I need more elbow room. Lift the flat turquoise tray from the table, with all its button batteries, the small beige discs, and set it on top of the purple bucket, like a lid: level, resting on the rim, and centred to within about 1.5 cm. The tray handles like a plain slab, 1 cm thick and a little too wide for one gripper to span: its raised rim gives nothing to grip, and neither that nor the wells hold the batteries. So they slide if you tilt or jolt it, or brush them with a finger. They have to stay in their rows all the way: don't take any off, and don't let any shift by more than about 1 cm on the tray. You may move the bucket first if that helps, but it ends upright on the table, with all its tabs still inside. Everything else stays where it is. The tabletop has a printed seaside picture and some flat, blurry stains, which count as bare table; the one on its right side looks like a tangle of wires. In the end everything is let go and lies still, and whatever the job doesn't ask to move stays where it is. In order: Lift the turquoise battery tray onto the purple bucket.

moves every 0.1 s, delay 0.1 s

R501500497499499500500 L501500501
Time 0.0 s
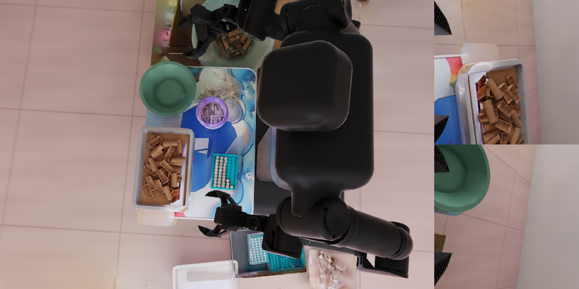C580 R461810391420557483480501598095e590766372 L481814250422560518522500597095e607744227

R503500494498498499500 L501501501500500498500
R507500486496494498500e508491520 L503502503500501496500e494498479
R510499480495492498500e511488527 L503501505501502495500e491498473
R515501475494490496500 L506503508501503494500
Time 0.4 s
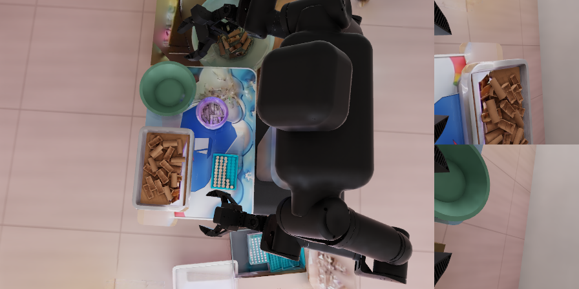C580 R463809386422557474473506596095e591764376 L483815251426564519523498597095e606744223

R517501468492489495500 L506503508501502493500
R511500478495492497500 L504502506501501495500
R511500477495493496500e503491519 L502501505501501495500e491503486
R515500470493491494500e502490522 L506504506502502492500e488505485
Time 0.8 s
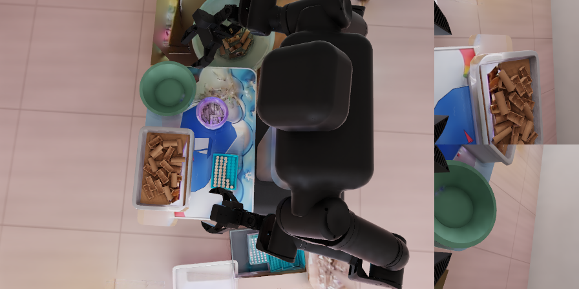C580 R468809376429558461463516591095e593761381 L485817253431570521524495597095e604745220

R515501473495491494500 L504501506501503494500
R515501471494492494500 L504502506501502494500
R516500467494492493500 L505503507502501492500
R514500471495493494500 L503502506502501494500
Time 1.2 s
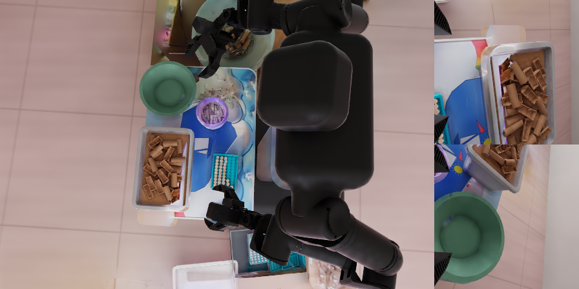C580 R474810365440560448455528585095e593759387 L489819256441577525527490596095e600747217

R513498471495494494500 L502501506502501494500e488509496
R515500468495494493500 L506504507502501492500e486511496
R512498470495495494500 L502502504501501494500
R513499471496496493500 L503503505502501494500
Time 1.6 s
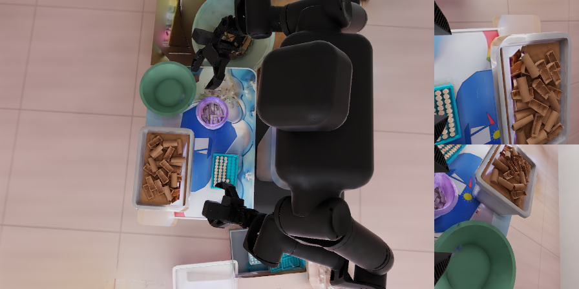C580 R481811352451562439451539578095e592759388 L491821259450582528527484595095e596752217

R514500468496496492500 L504503506502501493500
R512499470496497494500 L503503505502500493500
R512500471498498493500 L502503505503500493500
R514502468498499491500 L504505506503500493500e484511499
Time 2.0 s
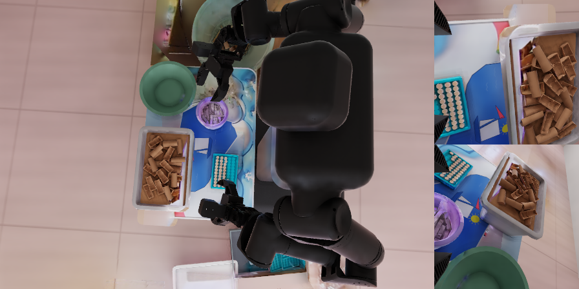C580 R487812340462565434454549574095e589762385 L495823262461586532526477594095e591757220

R511499469498499494500 L503504505502500494500e485508495
R512501470499500493500e492507491 L504506502502500493500
R514503469500500491500e490509487 L504506505503500492500
R512502473500499493500 L503505505503500493500
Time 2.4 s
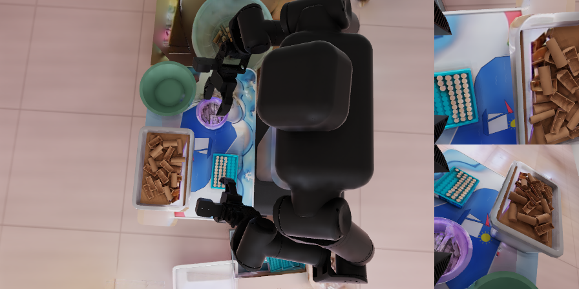C580 R493813329469567433460554573095e586765381 L497825264470589535524471593095e586761220

R511502470500500493500 L502505505503500493500e484508500
R513506469502502490500 L504507505503499492500e482505489
R511504470501501492500 L503508501502499493500
R512511476504502490500 L503508502502499493500
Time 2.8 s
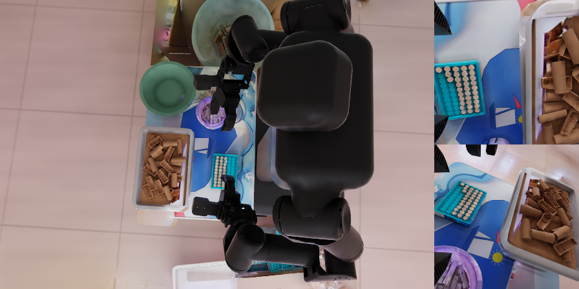C580 R499815314477572434468558574095e582769374 L499827267481590540519464591095e578765220

R514515475505502489500 L505508504503500492500e485502489
R513514475504502490500 L505508503503500493500e486500487
R513517474504501489500 L504509503503499493500
R512520475505501489500e488506481 L504510504504499492500
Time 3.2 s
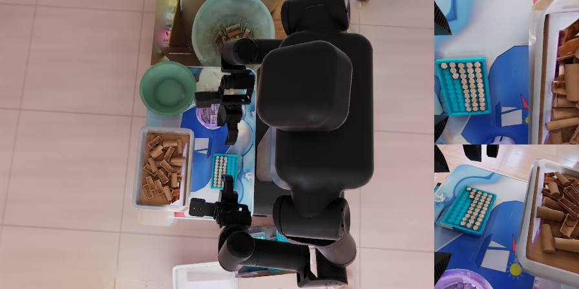C580 R503820306485578440477557579095e577771371 L501830268489590543515459590095e574766217

R511517478503501491500e491504487 L502508504503499493500e486498485
R508517485503501492500 L501507503502500494500e487494478
R506518490504501493500 L503508500502501495500
R504515490503501494500e489502505 L502506501502500496500
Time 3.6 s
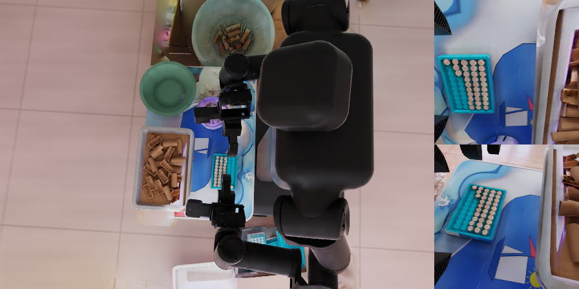C580 R507827299494583445486554583095e573772365 L502833270497588547510454588095e569765213

R503510493502500495500e489501515 L501504500501499497500e492493483
R503511499502499496500 L501504501e491490478
R502509498502500497500 L502504499500500498500
R501508499502500498500 L503503501501500497500
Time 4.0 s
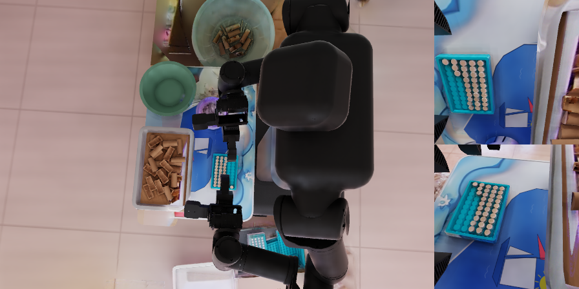C580 R508833297500586448491551585095e569773368 L503835270500587549507451587095e565763206

R501506497501500498500e489500517 L500503500e490493485
R500507499501500497500e487499523 L500503500501500498500e489490481
R502509501502499498500 L502503499
R501507499502500498500 L500502500
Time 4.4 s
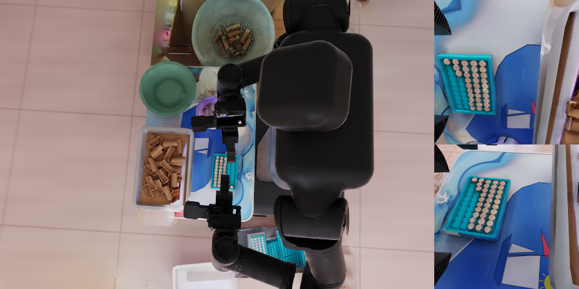C580 R508835296502586449492551586095e566773372 L503835270502587550506450586095e563761203

R501504499e493499509
Re494499510 Le495497494
R500501502 Le495496494
hold
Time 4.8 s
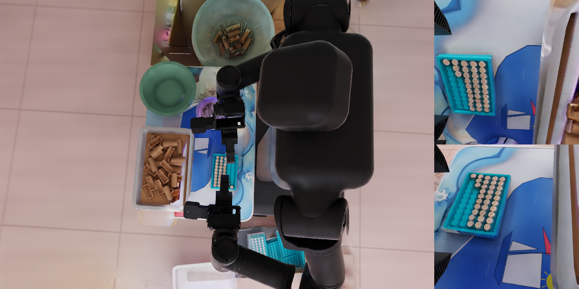C580 R508836296504587450493550587095e564773374 L503836270502587550506450587095e562760201

hold
hold
hold
hold
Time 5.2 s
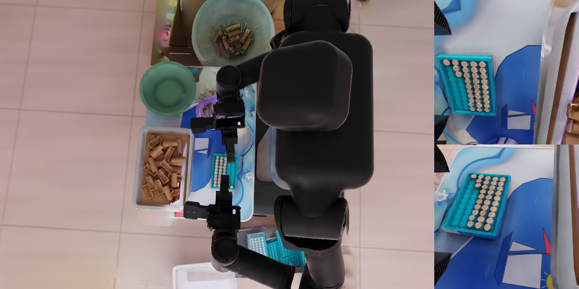C580 R508836296504587450493550587095e564773374 L503836270502587550506450586095e562760201

hold
hold
hold
R500502499500500500460 L499501502500500499460
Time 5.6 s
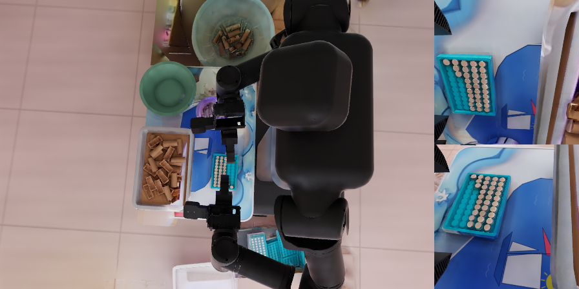C580 R508836296504587450493550586095e564773374 L503836270502587550506450586095e562760201

R499504497500500500460 L497501505500500499460
R499504497500500500463e492498511 L497501505500500499463
R499504497499500500478e491498514 L498503505501500499478e493499496
R500507501500500500493 L498506503500501500494e493498495
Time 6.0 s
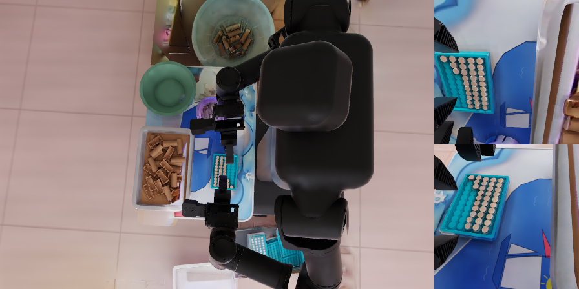C580 R508838295504586450493551586054e562773376 L502836273503586551505449586054e560761201

R501507500 L499507500
R501506501 L500507501
R501506501e495498508 L500508500
R500507501e494498509 L500507501
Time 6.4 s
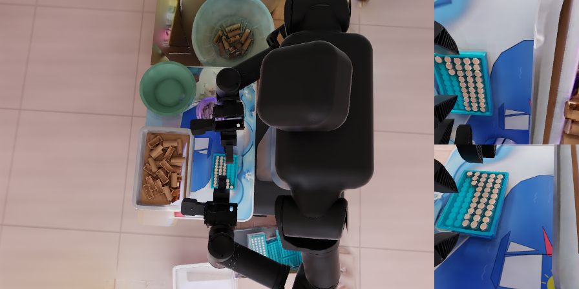C580 R508840295503586449494551586053e561772377 L502838273504587550506450586053e558760201

R500507501 L500507500
R501506500 L500507500e495499497
R500506500 L500507500500500499500e495499497
R500506500 L501508499
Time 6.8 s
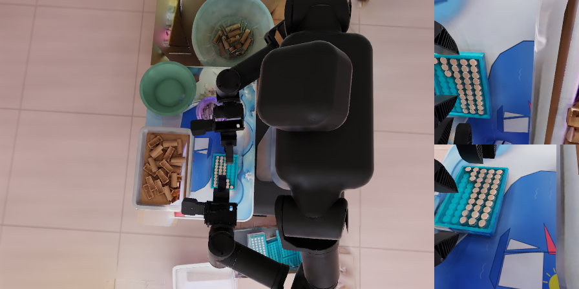C580 R508842295504586450494551586053e560772379 L501841273504586551506449586053e557760201

R500506500 L501508499
R500506500e496499506 L501507500
R500506500e495498507 L500507500
R500507501 L500507501
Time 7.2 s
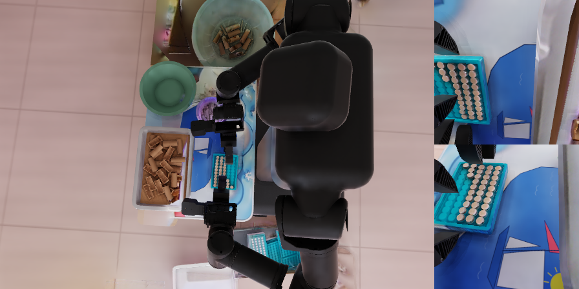C580 R508845295503586449494551586053e559772380 L502844273504586550506450586053e556761201

R501507500 L500507501
R500507501 L500508500
R500506500 L500508500
R500505500 L501507500
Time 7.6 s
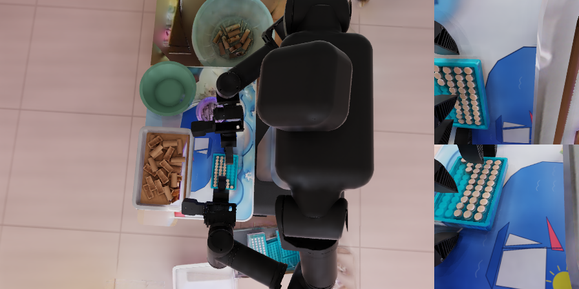C580 R508847295504586450494551586053e558772381 L501846273504586550506450586053e556761201

R500504500 L501505501
R500504500 L500504500
R500504501 L500502500
R500500500500500500500 L500500500
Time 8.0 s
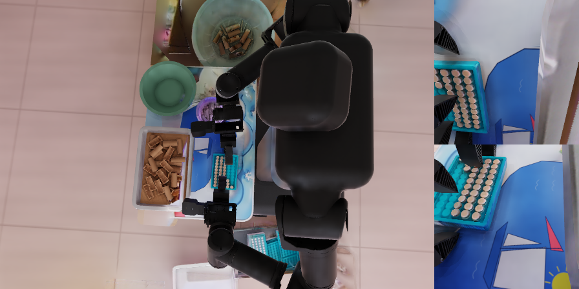C580 R508848295503586449494551586053e557772381 L502848273504586550506450586053e556762202

hold
hold
hold
R500498500 L500498500
R500496499 L500496501
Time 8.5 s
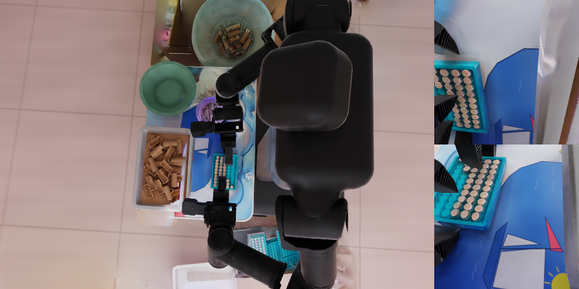C580 R508848295503586449494551586053e557772380 L502848273504586550506450586053e556762202

R499496496 L501496503
R499497494 L502499504
R499499494 L502500505
R499500495 L502500505
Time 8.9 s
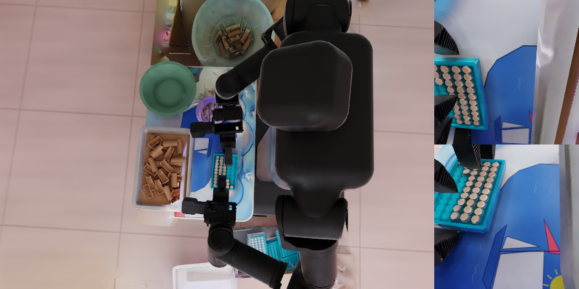C580 R507847294503586449494551586053e557772380 L501847274504586550506450586053e556762202

R499500496 L502500505
R499499495 L502499505
R499497494 L502498506
R499495493 L503497507
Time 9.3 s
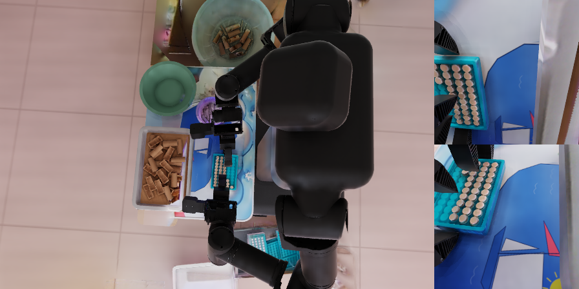C580 R507848293503586450494550586053e557772379 L502847274504587549506451587053e556762203

R499492492 L503495508
R499490491 L503493509
R498486490e495499503 L503489509
R498482489e495499504 L503486509
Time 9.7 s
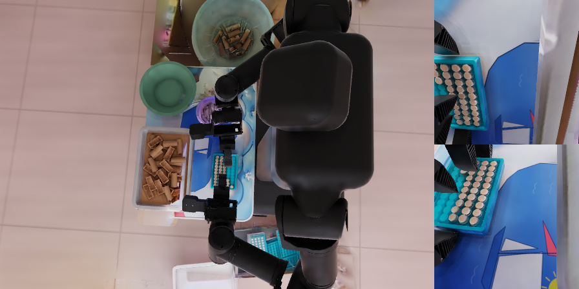C580 R507847294504587451495549587053e557772378 L502846274504588548506452588054e557762203

R499481489497499501500 L503484510503501500500
R500480488497499501500 L504483509503501499500
R501481489497500500500 L505485510503501499500
R501483489496500500500 L505487510503501499500
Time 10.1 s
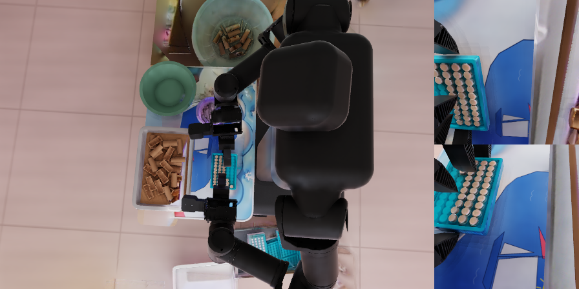C580 R506842293503588452494548588054e556772380 L501842274503588547506452588055e557762202

R501487488496499500500 L505491509503501499500
R501490489496499500500e497500501 L505494510504501499500
R501492489496499500500 L505495510504501499500
R502492489496499500500 L505495509503501499500
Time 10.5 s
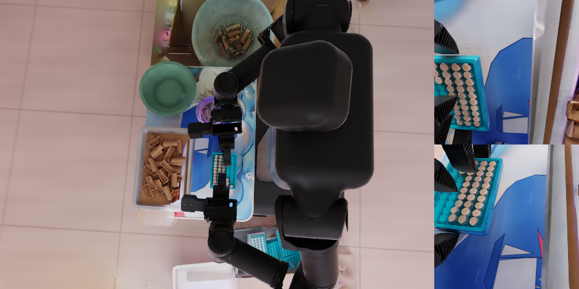C580 R506840293503588452494548587054e555772380 L501840275503588548506452588055e557761202

R502491488496500500500 L505496509503501499500
R502492488497500500500 L505496509503501499500
R502492489497499500500 L505496509503501499500
R502492489496499500500 L505496510503501499500
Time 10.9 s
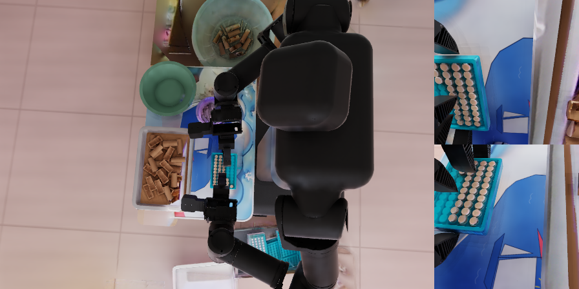C580 R506840293503588452494548587054e555772381 L501840274503588547506452588055e557761202

R502492489496499500500 L505496510503501499500
R502492489496500500500 L505496510503501499500
R502492489496500500500 L505495510503501499500
R502492489496499500500 L505495510503501499500
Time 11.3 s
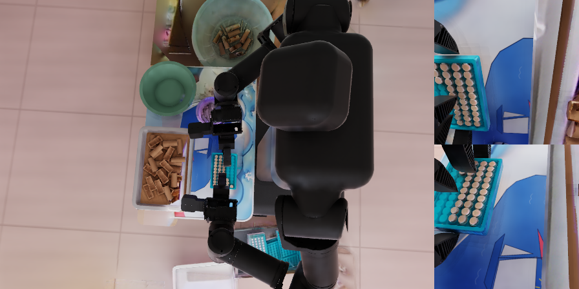C580 R506840293503587452494548587054e555772381 L501840274503588547506453588055e557761202

R501492489497499500500 L505495510504501499500
R501492489497499500500 L505495510504501499500
R501492489496500500500 L504496510503501499500
R502492488496500500500 L504496509503501499500
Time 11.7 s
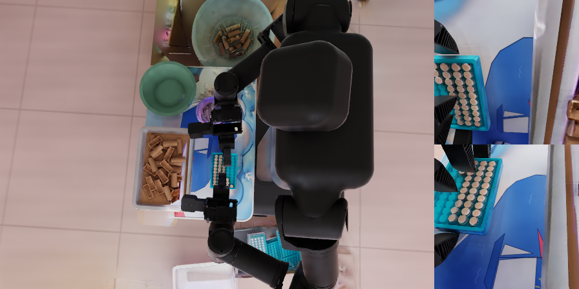C580 R506840293503588452494548587054e555772381 L501840274504588548506452588055e557761202

R502492489496499500500 L505496510503500499500
R502492489497499500500 L505495510503500499500
R501493489497499500500 L505495510504501499500
R501493489497500500500 L504495510504501500500
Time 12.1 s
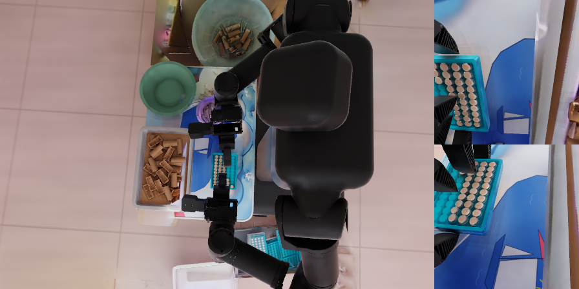C580 R506840293503588452494548587054e555772381 L502840274504588547506453588055e557761202

R501492489496500500500 L504495510503501500500
R502492489496499500500 L504495510503501499500
R502492489496499500500 L504495510503500499500
R501492489497499500500 L504495510503500499500
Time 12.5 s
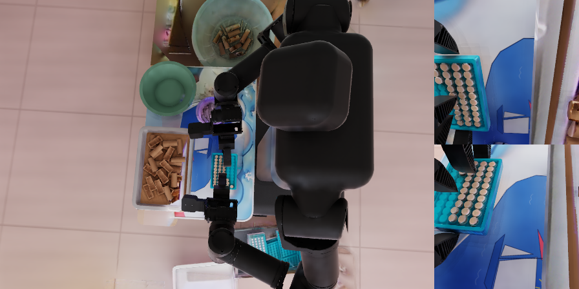C580 R506840293503587452494548587054e555772381 L501840274503588547506453588055e557761202

R501493490497500500500 L504495510504501499500
R501493489497500500500 L504495510504501499500
R502493489496500500500 L504495510503501499500
R502492489496499500500 L504496510503501499500
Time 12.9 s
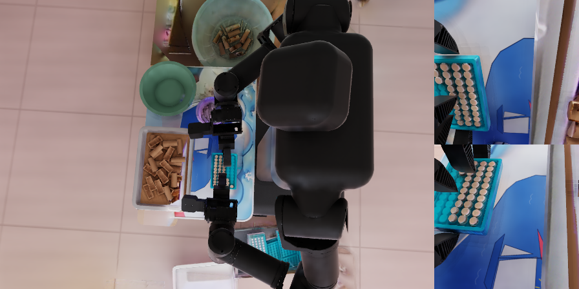C580 R506840293503588452494548587054e555772381 L501840274503588548506452588055e557761202

R502492489497499500500 L504496510503501499500
R501492490497499500500 L504495510503501499500
R501492489496500500500 L504495510503500499500
R501493489496500500500 L504496510504500499500
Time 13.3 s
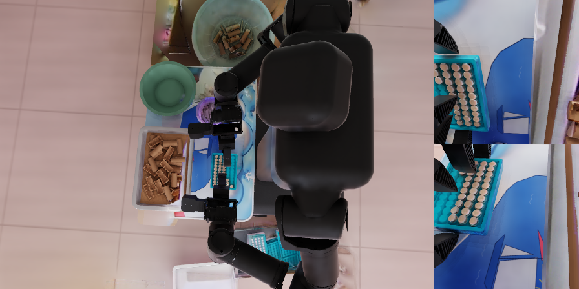C580 R506840293503588452494548587054e555772381 L501840274504588547506453588055e557761202

R502493490497499500500 L505496511504501499500
R502492490497499500500 L505495511503501499500
R502492490497499500500 L505495510503501499500
R501493490497500500500 L504495510503501500500
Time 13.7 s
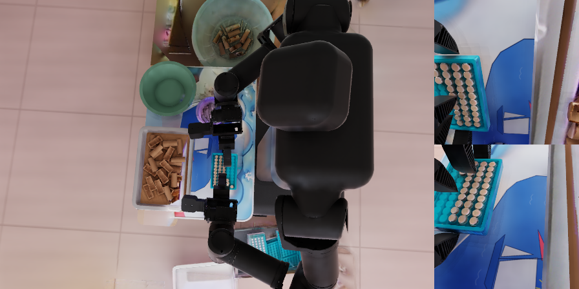C580 R506840293503588452494548587054e555772381 L502840274504588547506453588055e557761202

R501493490496500500500 L504495511504501500500
R501492489496499500500 L504495510504500499500
R502492489497499500500 L504495510503500499500
R502492489497500500500 L504495510503501499500
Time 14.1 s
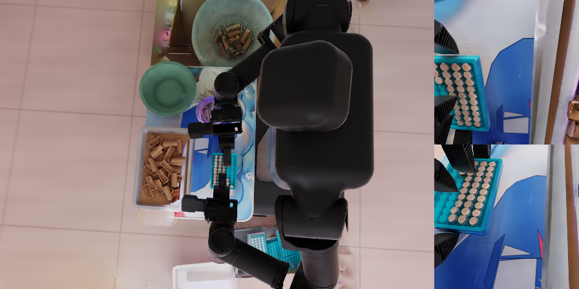C580 R506840293503587452494548587054e555772381 L501840274503588547506452588055e557761202

R502493489497500500500 L504496510503501499500
R502493489496499500500 L505496510503501499500
R502493489496499500500 L505496510503501499500
R502493490496499499500 L505495510504501499500
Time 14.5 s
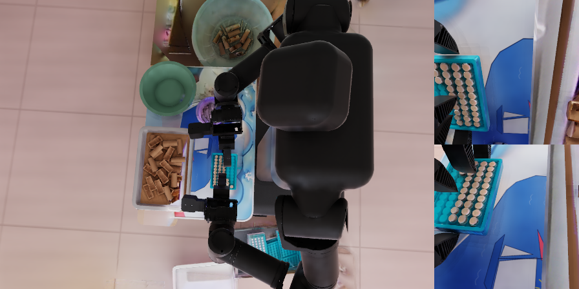C580 R506840293503588452494548587054e555772381 L501840274503588547506453588055e557761202

R501489490497500499500 L505492511504501499500
R501486490497500500500 L505489510503500499500
R500478489496500501500 L504481510503500499500
R501472490496499500500 L504475512503501499500
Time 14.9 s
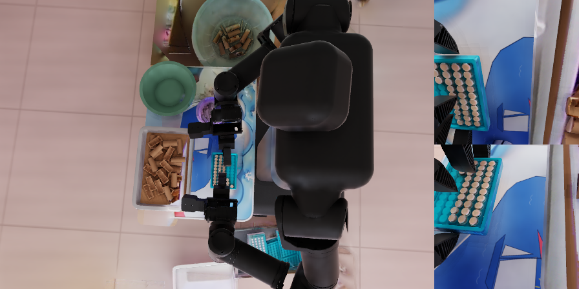C580 R506837293503588452494548587054e555772381 L502837274503588547505453588055e557761201

R499465497496499500500 L502468519504501500500
R498460504496499500500 L501463525504501500500
R496466512496500501500 L499468533504501500500
R496474518496500501500 L498475540504502500500
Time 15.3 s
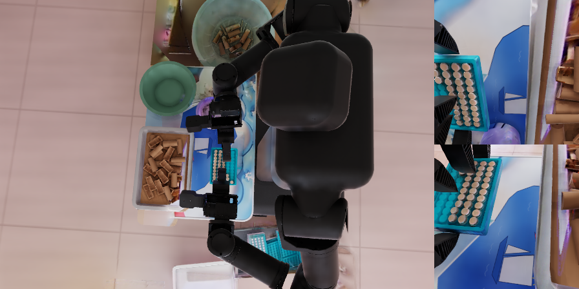C580 R505827297504587452495549587054e556771384 L501827278503588547505453588055e556761201

R498481516 L500481537504502499500
R497485517 L499485539504501499500
R496487523497499500500 L499487544504501499500
R497489519497499500500e497489521 L500489540505501499500
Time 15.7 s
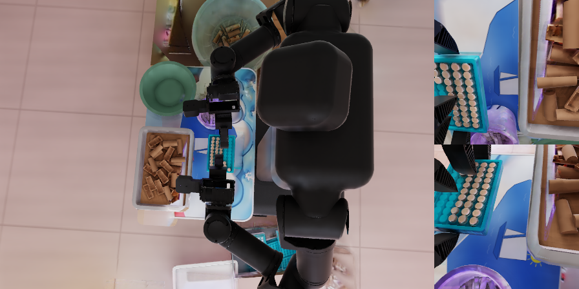C580 R503822311503587451495549587054e556766394 L498822292503588547505453588055e551766208

R496491518497499500500 L499491540505501499500
R496491521496499500500 L498493542503501499500
R496492518496499500500 L499493539503502500500e484507516
R497494518496500500500 L500494539504502500500e483505515
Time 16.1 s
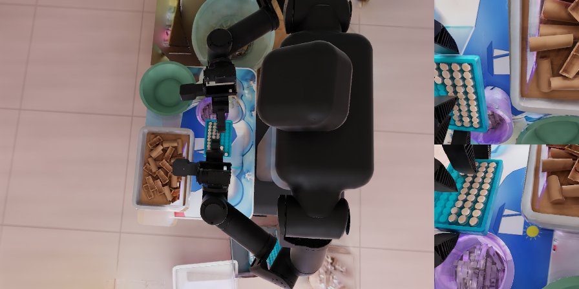C580 R500821321503588452494548587055e555762402 L496821302503588547505453588055e547770216

R497495522496500500500 L500495542504502499500
R498496519497499499500 L501495539504502499500
R498497516497499499500 L500495535503501499500
R498497513496500500500 L500497532503501499500
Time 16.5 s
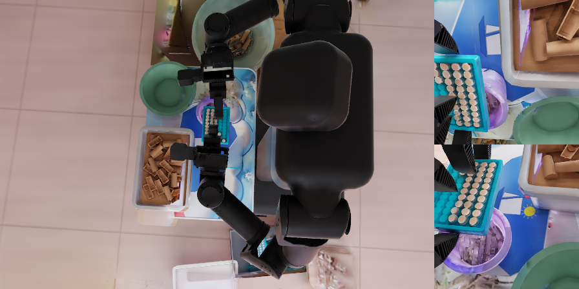C580 R498821334503587452494549587055e555757408 L494822315503588547505453588055e541772223

R498498511497500500500 L501496531504501500500e484501509
R500497505497500499500 L502496524503501499500e485498502
R500497501496499499500 L503496520503502500500
R500497500496499500500e497493508 L502497519503502500500
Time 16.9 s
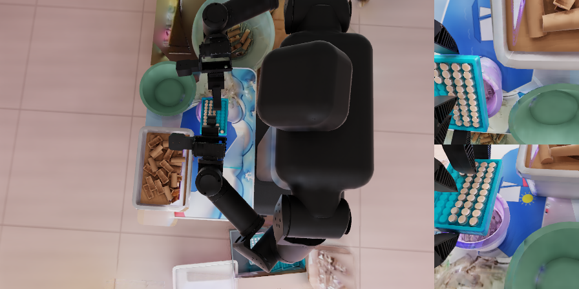C580 R497822340503588452494548587055e555754411 L493823322503588548505452588055e537772226

R500497499497499500500e497492508 L503496518503501499500
R501497497497499500500 L503496517503501499500e490499502
R501497495496499500500 L503497515e488498500
R502496494496500500500 L504496513503502500500
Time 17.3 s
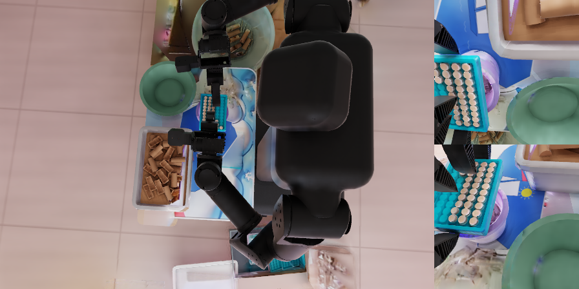C580 R496823344503588452494548588055e554752414 L492823325503588548505452588055e535772228

R502496494496500499500 L504496513503502499500
R502497494496499499500e497495505 L504497513503501499500
R501497494497499500500e496494506 L504496513503501499500
R502496492 L504495511e494498499
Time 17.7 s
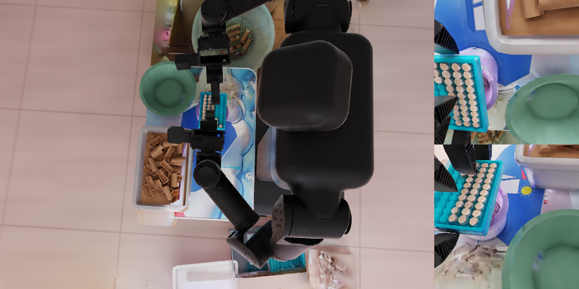C580 R496824346503587451494549587055e554751415 L492824327503588548506452587055e533772228

R502495489497499500500 L504495509e494498498
R502495488496499500500 L504495508
R502495488496499500500 L504494508
R502494488496499500500 L504494508
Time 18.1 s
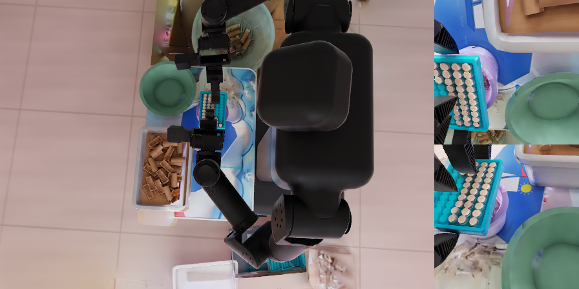C580 R496824346503588452494548587055e554750416 L491824328504588548505452587055e531772228

R502494488496499500500 L504494508
R502494488496499500500 L505494508
R502494488496500500500 L505494508
R502494488496500500500 L505494508
R502494488496499500500 L505495508
R502494488496499500500 L505495508
R502494488496499499500 L505495508
R502497488496499499500 L504497508
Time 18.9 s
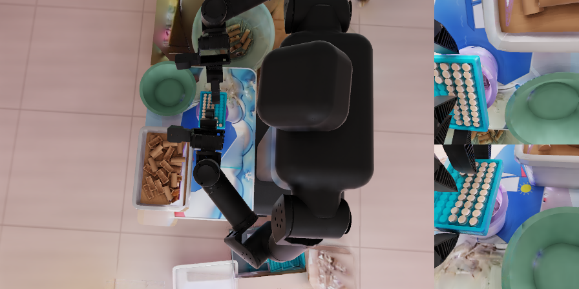C580 R496824346503588452494548587055e554750415 L491824328504588548505452587055e531772228

R502500488496499500500 L504500508
R503501487496499500500 L505501508
R503501487496500499500 L505501508
R503500487496500499500 L505500508
